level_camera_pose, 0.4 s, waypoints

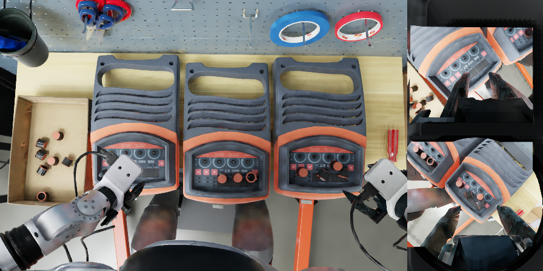R 298 697 -21, -37 85 37, 71 1 70, 69. L -161 728 -15, 31 88 35, 77 -2 -64, 35. Camera 855, -2 99 10, 100 2 0
R574674245463585537571501570069 L460682246531588535577498436035

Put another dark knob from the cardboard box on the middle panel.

R574674245463585537571501570070 L420682249519589540591499458036
